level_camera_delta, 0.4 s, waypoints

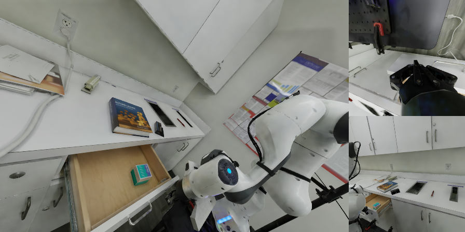R 302 437 337, 9 94 32, -65 29 -70, 0. Camera 357, 22 29 93, 80 -60 0

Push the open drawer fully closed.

R489506489496499501499
